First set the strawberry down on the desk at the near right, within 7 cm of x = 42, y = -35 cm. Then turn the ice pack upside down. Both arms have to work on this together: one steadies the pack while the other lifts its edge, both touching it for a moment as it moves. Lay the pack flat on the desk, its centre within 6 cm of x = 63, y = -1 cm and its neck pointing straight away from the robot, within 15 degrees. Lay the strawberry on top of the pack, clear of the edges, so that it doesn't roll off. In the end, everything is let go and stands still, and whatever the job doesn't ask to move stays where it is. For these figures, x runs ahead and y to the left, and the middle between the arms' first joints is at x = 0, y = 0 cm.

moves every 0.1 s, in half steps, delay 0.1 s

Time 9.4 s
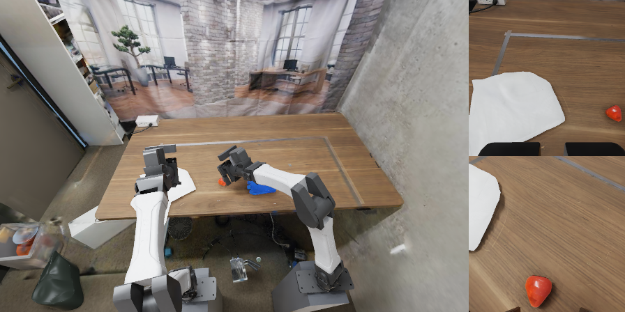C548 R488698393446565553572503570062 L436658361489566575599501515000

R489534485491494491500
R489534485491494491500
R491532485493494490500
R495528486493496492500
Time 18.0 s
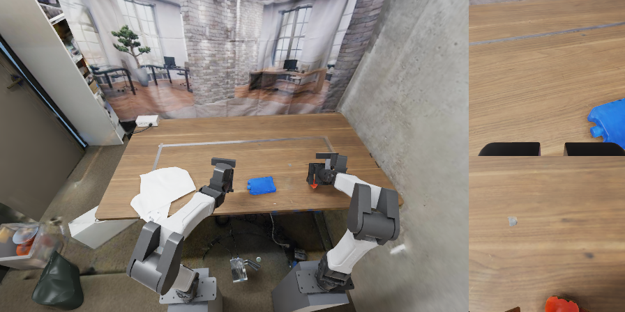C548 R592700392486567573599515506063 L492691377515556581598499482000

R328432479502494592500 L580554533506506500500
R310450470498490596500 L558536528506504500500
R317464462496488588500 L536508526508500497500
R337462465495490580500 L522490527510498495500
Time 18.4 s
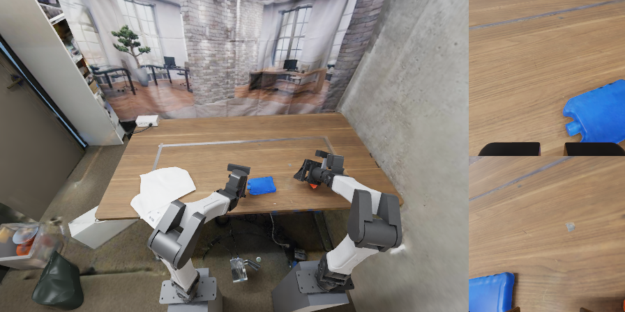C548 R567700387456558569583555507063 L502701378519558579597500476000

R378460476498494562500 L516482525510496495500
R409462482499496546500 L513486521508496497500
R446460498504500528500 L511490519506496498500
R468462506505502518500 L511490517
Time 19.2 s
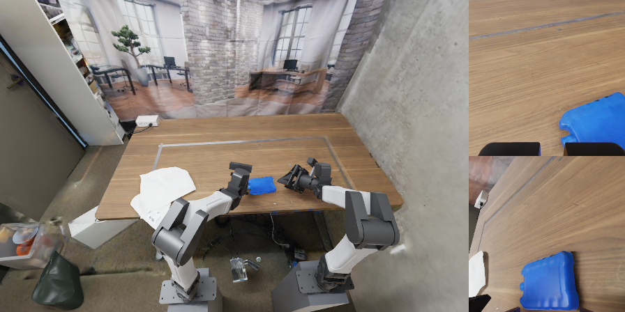C548 R551699382441546566565576505063 L504699381519554582598499478000

R488478503
R492480503
R498482504
R500486504
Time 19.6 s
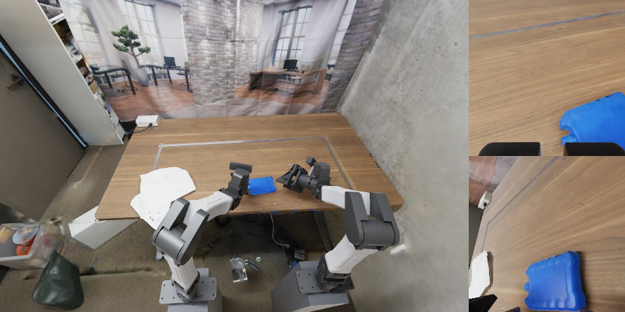C548 R550697382440545566564577506063 L504699381519554582598500478000

R500492504
R502496504
R500498504
R500498502
R502498504
hold
R502498504
R502498504
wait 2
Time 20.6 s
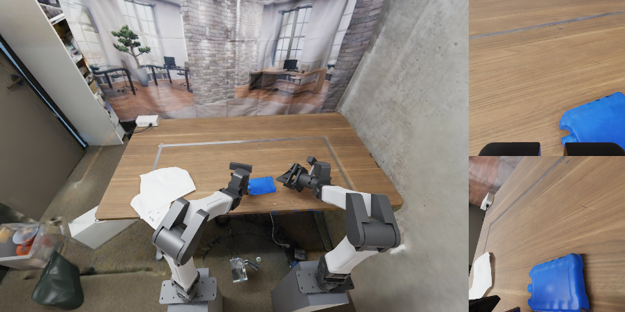C548 R550696382440544566564577507063 L504699381519554582598500478000

hold
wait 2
R497512516504502498508 L502484530520486495500
R492524535508504495508 L504468558539470489500
R483540543508502493505 L508488564541464489500
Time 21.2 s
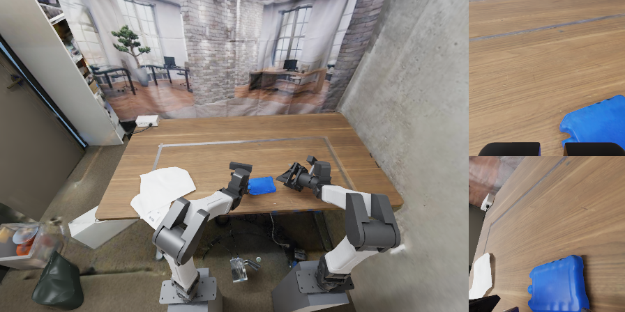C548 R550696384440544567564576508072 L504698385516549586598500482000

R477558548504502494500 L512510553538466492500
R479562540500502494500 L508532536526472494514
R482556535 L508540524518480495506
R486544531502502496500 L505538514512486495505
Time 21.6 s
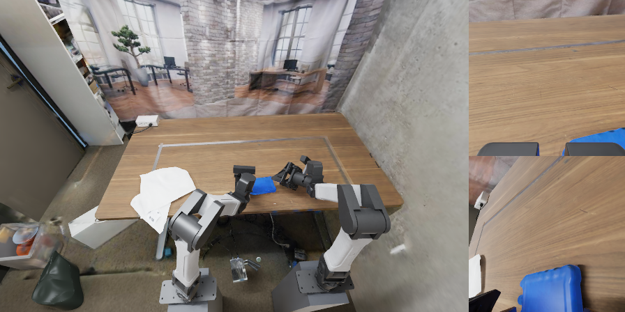C548 R546703389441546566567574508071 L507705390505538592600501495011

R490538527 L505534510508490497500
R489538523 L504528504506494498506
R489540519500502498500 L504526502504496498506
R487540517 L504524500504498498506
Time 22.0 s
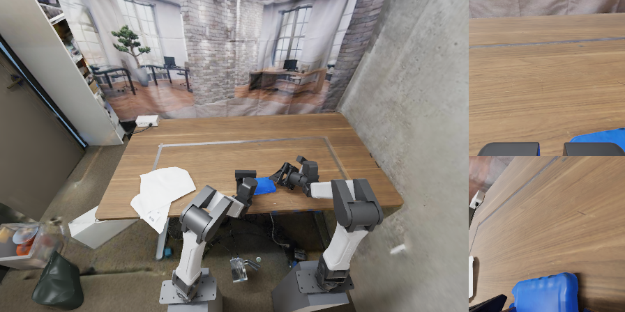C548 R544707392442546567568573509071 L507711391502536593600501497000

R487540515498500498500 L502526496502498500505
R491532511 L502520494500498500506
R497530508 L500514494500498500506
R498530504 L500506494500498500508
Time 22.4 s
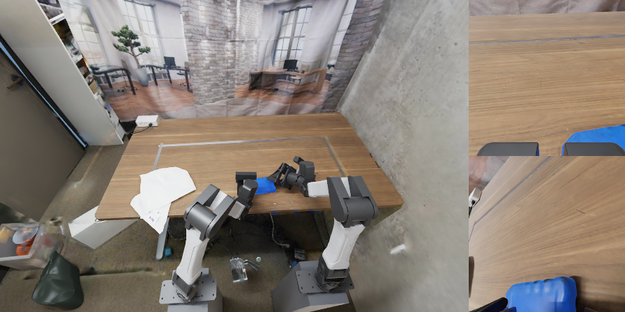C548 R543709393442547567568572509071 L508714392502536593600500498002

R498532502 L498506494500498500507
R498530502 L498508494500498500508
R500528500 L498508494500498500505
R500526500 L498508494
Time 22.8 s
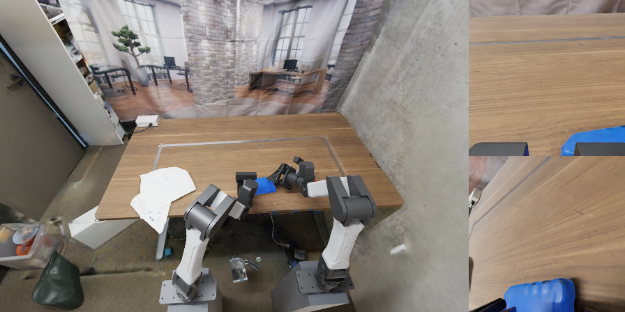C548 R543710393442546567569572509071 L508714392501535594600500499011

R500528498 L497510492
R500528498 L499508492
R500528498 L500508494
R500526496 L498508494496502502540
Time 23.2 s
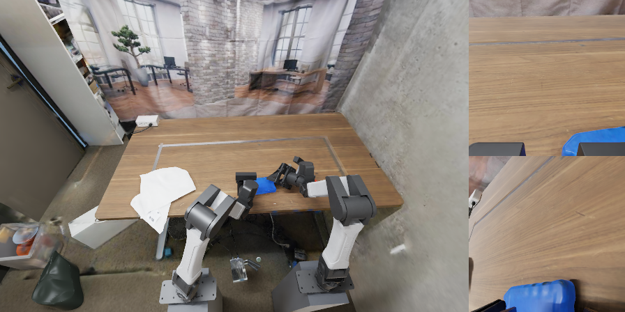C548 R543710394442545568568572510070 L508714392501535594600500499011

R499526492494502498500 L498508496496502502540
R499524490492502499500 L500508496496502502531
R499524488490500499500 L510506497496506500510
R497524486490500499500 L516506495496510498500
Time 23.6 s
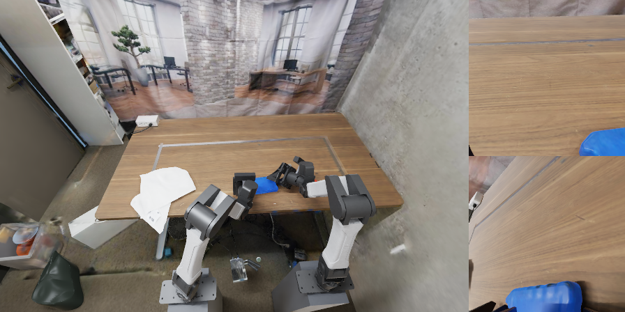C548 R543710395442544569568572511070 L505714392497534594600501503051

R497524486490500499500 L516506497496510498500
R497524486490500499500 L516506497496510498500
R497516482490500501500 L516506497496508498510
R497506478488500501500 L516506497496508498510
R495472482490498503500 L516504497496508498509
R495438486490498505500 L518504495496510498505
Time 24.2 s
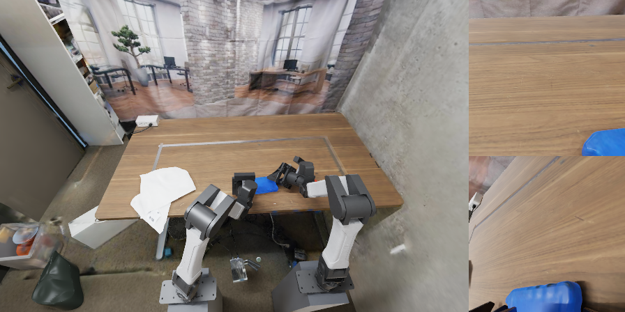C548 R543710395443544569569572510070 L505714392496534594600501504057

R491434483487498511500 L518504495496510498505
R485432479489496519500 L514504495498506500500
R475412484496494530500 L508500497
R467392488501490540500 L504498498
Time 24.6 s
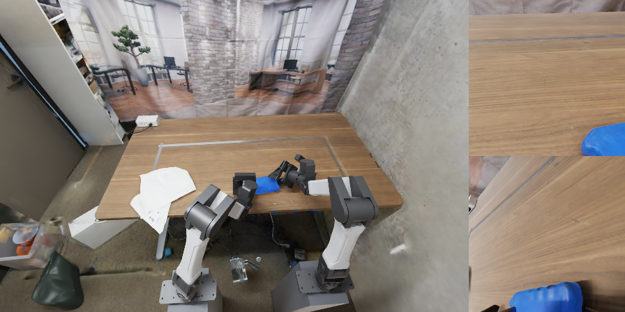C548 R545708395445548569568573504071 L506715391500536593600500500058

R463382488505488548494
R459376491510484553494
R453390487512482553500 L502496502
R447410479511478551500 L502496502
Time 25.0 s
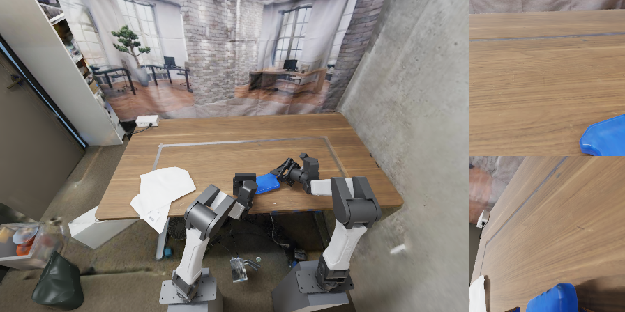C548 R544700398442538572556583501067 L507715391500536593600501499058

R450448469505478544495 L500494502
R455492459497478538500 L500494504
R459530453488478531500 L498492506
R460548446481478523500 L498492506
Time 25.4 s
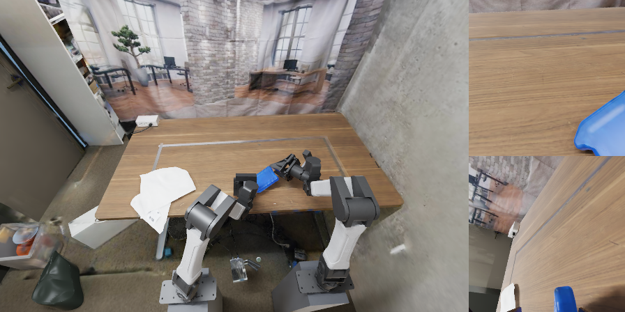C548 R542694401438523575544589509061 L507716390501537593600502499058

R456554441477476518500 L498492506
R450554435475474516500 L498492506
R450546435477474512489 L498492506
R465522454488480507489 L495492508
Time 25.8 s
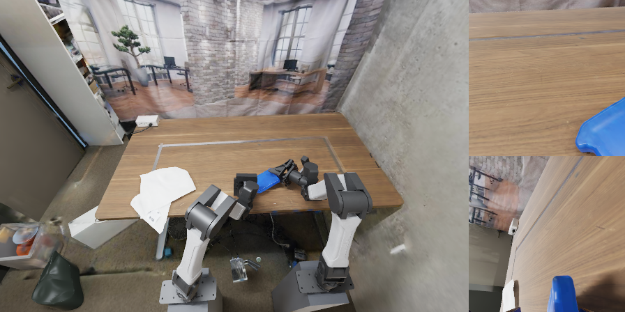C548 R539705396434527570540592502054 L508715390502537593600502498059

R480500471498486502485 L493492509
R487496479502488502492 L491494509
R491504481500488502480 L491494509
R495510480498490502492 L490496507
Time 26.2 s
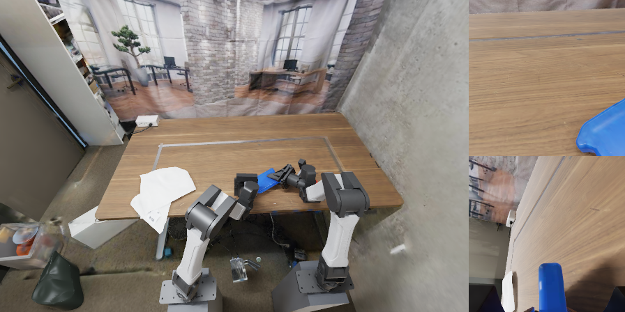C548 R538706395433528568539592502032 L508715390502536593600501497059

R495506480498490502468 L494486506502498498500
R495504478496490502478 L498478506502502498500
R497492478494490502480 L492470495498514500500
R499478478494490502481 L485460483494524502500
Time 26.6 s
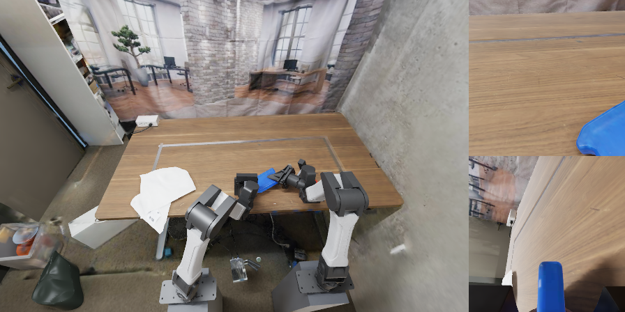C548 R538706395432527569539592503021 L509715391503536593600500497059

R501466478494490502481 L472438448486544505500
R503452482496492500490 L460420414480558507500
R505444486498492500490 L450422405477560510500
R503436490504492502490 L444444406475556514500
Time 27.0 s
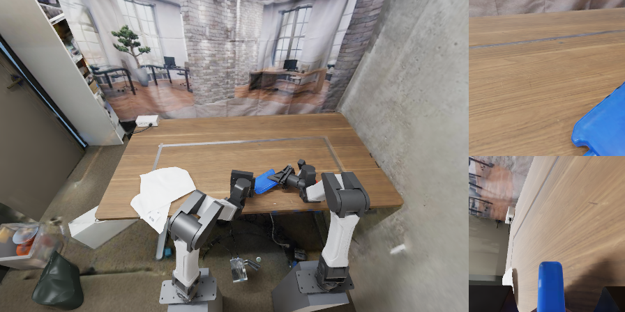C548 R538706393431530566540592499021 L505701384525538589597497475060

R502436494508492501490 L448486417473546518500
R502436498510494503490 L453522421469534520500
R502436502512494503490 L466542434471522518500
R502436502514494503490 L470544446475514516500
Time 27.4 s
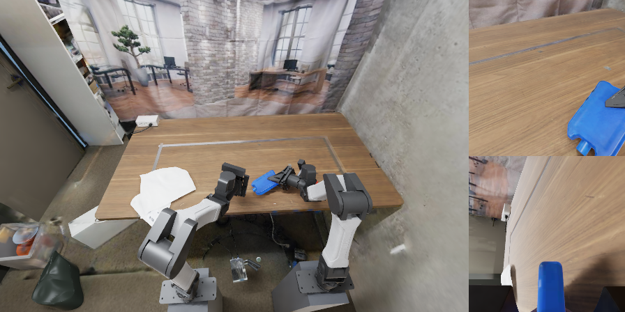C548 R538706392431533565540592497021 L501693378539543581591497458060

R502436504514494503490 L473536458483508513500
R502436504514494503490 L472526468489502511500
R502440504514494503490 L470518474491500511500
R502454506512496503490 L470516476493498511500
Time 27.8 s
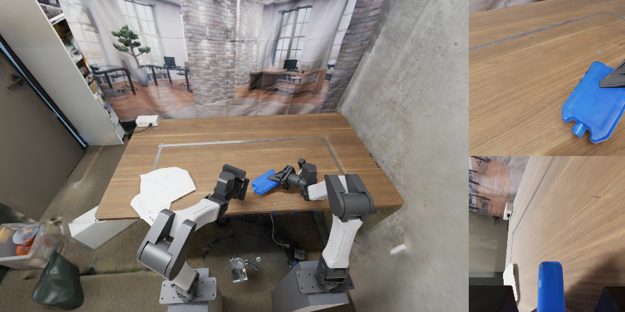C548 R538701392430530565539592500021 L501696375541548577589497454060

R502476504506498502490 L475514480495498508500
L483510487496498506500
R500506498 L492506495
R500506498 L494502500
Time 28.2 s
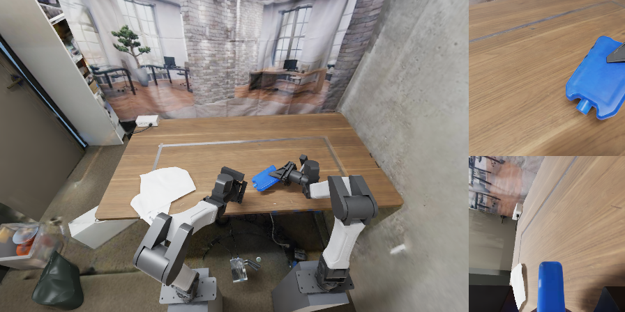C548 R538697393429527565539592504021 L498698372540552576589499454060

R500506500 L496498502
R500506500 L498496504
R500506500 L498496504
R500506500 L500496504
R500504500 L500496504
R500504500 L500496504
R500504500 L500496504
R500504500 L500496504
R500504500 L500496504
R498494506517494487490 L480482499498504500500
R495482514534488474490 L462468497492508503500
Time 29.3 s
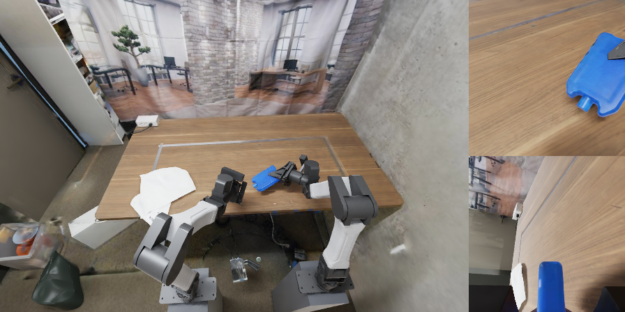C548 R538698393429527565539592505021 L497698372539552576589499455060

R488452529558480462490 L422442505490506505500
R481422541575474455490 L403420514488506505500
R471404552589470450490 L387410518488504503500
R460400555595466448490 L380414510486504503500
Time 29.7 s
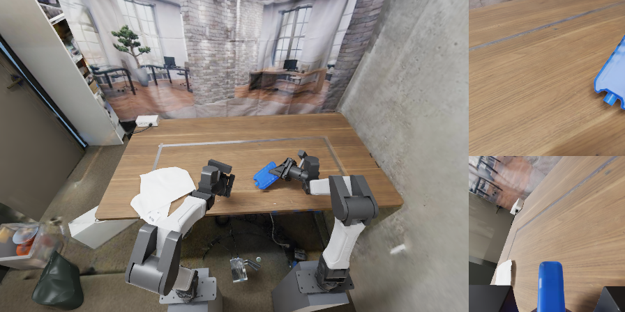C548 R538692399427523565554577533021 L478685378532554578592501461060

R452422557595466446490 L395440495480504501500
R448444558592466444490 L415462488476506502500
R446466560590466442490 L449480483478510499500
R446488566588466442490 L469492490482510497500
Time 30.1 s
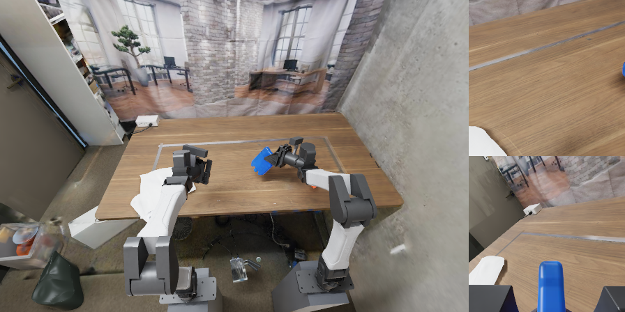C548 R531677409422512561561535571021 L458672380525557579595503468060

R446514570584466440490 L493510490484512495500
R446530570582468440490 L508522493486512495500
R446538566584468440490 L516522495488510495500
R444536562586466442490 L516518499490510495500
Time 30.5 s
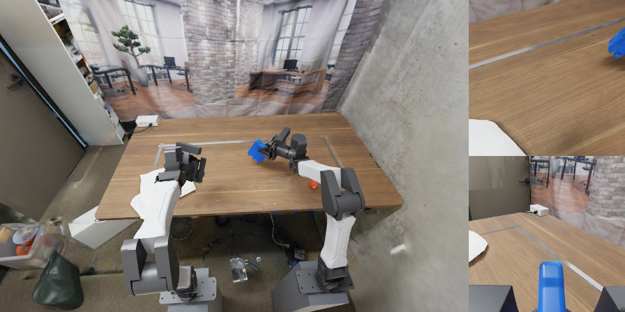C548 R524677421416512553552487584021 L455672379526560576594502467060

R448542556586466442490 L514514503492508495500
R451546551585466444490 L514512505494508494500
R457554541583468446490 L512510503496506494500
R460560535581468449490 L508504501498506496500
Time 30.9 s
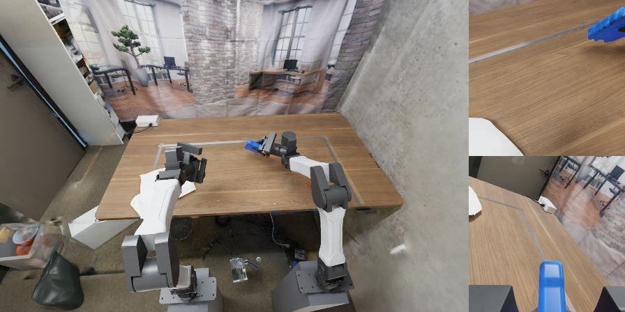C548 R518682430412516545530444577021 L457674379529562573593499464060

R462560531577470453490 L506498502
R462554529573472459490 L502496502
R467554522562476468490
R469554514551480477490
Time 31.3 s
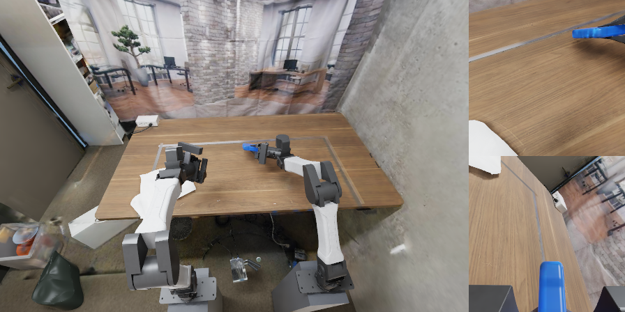C548 R515691434411521540507419558021 L458673379531561573593498462060

R474556506533486486490
R476554502523490490490
R476542500518492495490
R478532499518492497490
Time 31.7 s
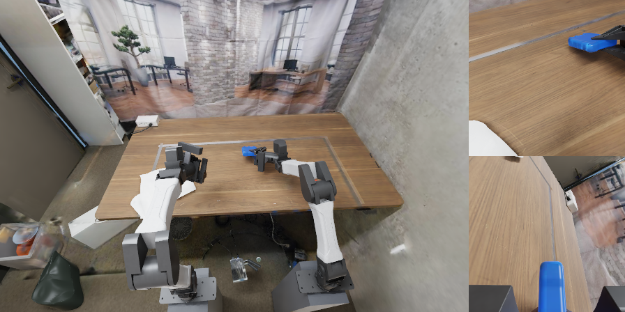C548 R515700434411525538500416554021 L458673379531561573593498462060

R478518499516494499490
R480512497514494499490
R481510491508494499514
R481510485504494500500
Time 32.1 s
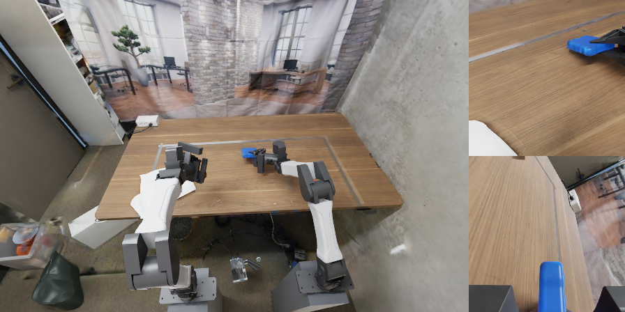C548 R515701434411525538499416554021 L458673379531561573593498462060

R482512475498494500511
R482514465490494499500
R483516457484494499508
R483510455480494499509
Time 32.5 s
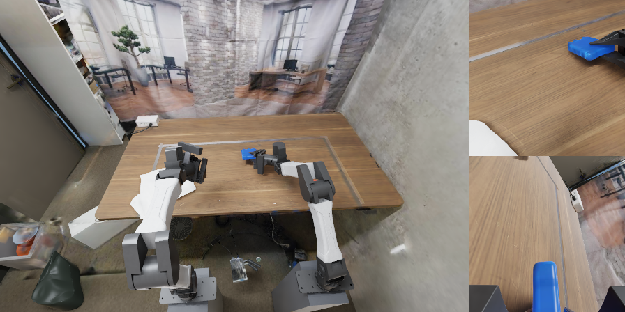C548 R515704432411527537498417556035 L457673379531561573593498463060

R485506451478494499511
R485504451476496500507
R485504453478496499513
R485508457478496501507
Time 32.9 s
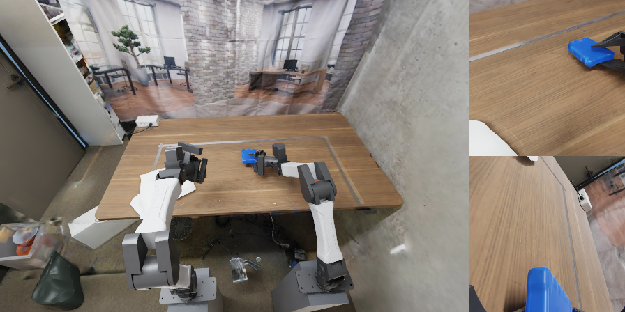C548 R514705428411530534498423563051 L457673379531561573593498463060

R487506451482496499510
R488504445484496499500
R488492445488496499500
R487480453492496501500
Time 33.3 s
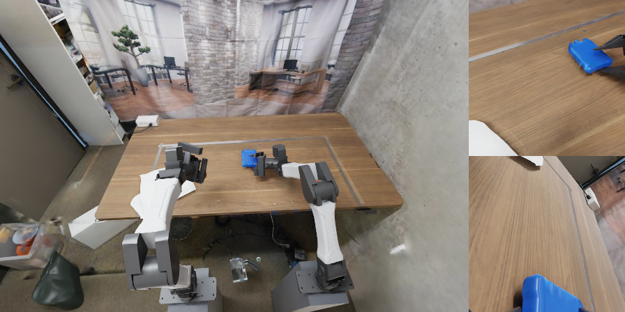C548 R515707423411533531498427569061 L457673379531561573593498463060

R486466463
R488458467498496500500
R488478471
R488502471492496499500
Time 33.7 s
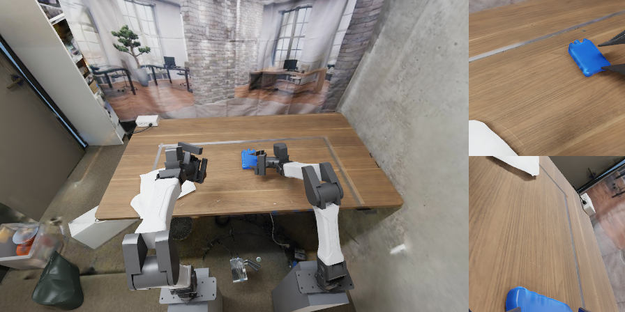C548 R514697422410530532498424565061 L457673379531561573593498463060

R490522471488496499500
R490530471486498497500
R490530471486498497500
R490530471488498497500
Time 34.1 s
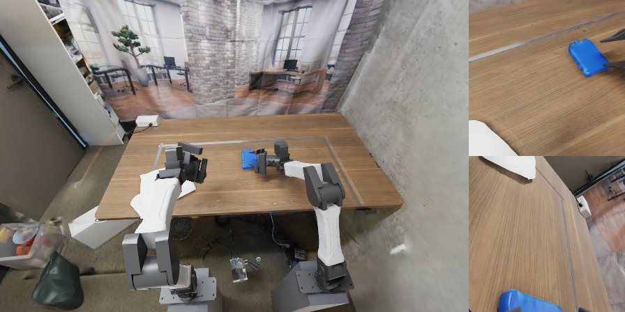C548 R514697421410530532498425566061 L457673379531561573593498463060

R490524477490498497500
R495510486494498498500
hold
R502494502
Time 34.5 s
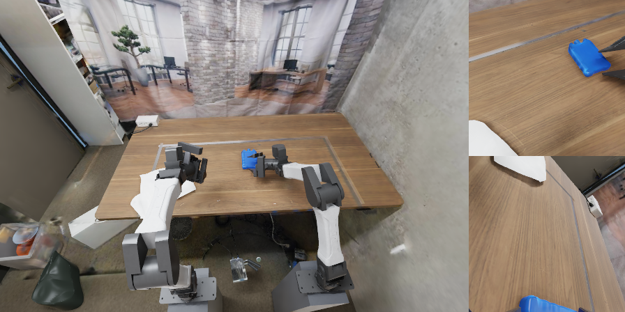C548 R513701417410533529496429570061 L457673379531561573593498463060

R502492504
R502494504
R502496504
R502496504
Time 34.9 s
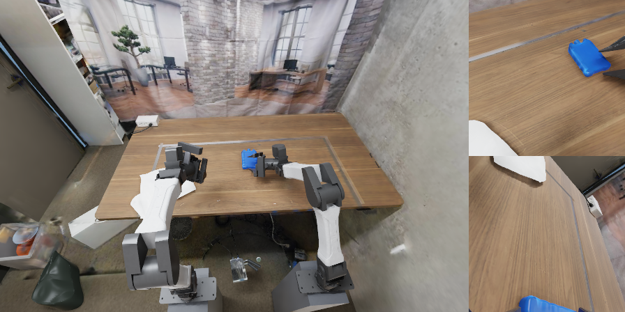C548 R513701418410533529496429570061 L457673379531561573593498463060

R502496504
R502498504
R502498502
R500496502
R524458498497518508500
R548418493491536517500
R590406472479558523500
R624404468476574526500
R660446461464588528500
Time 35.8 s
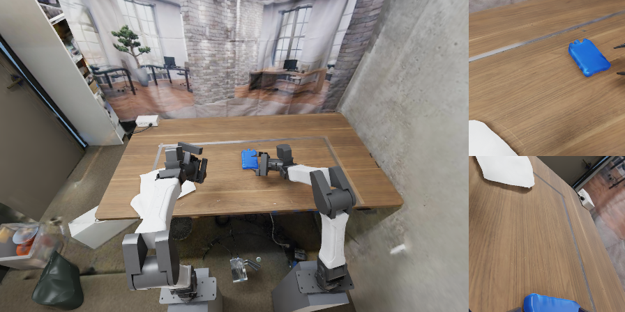C548 R522689409414531542515437577061 L457673379531561573593498463060

R676490460454596531500
R681530456446600532500
R681550452442602532500
R681556450440604532500
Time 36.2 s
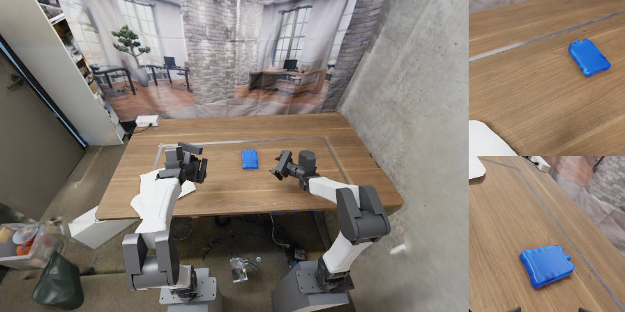C548 R549687400436534569558461572061 L457673379531561573593498463060

R681564444438604532500
R680564440438600532500
R676566434440598530500
R654574436446586526500
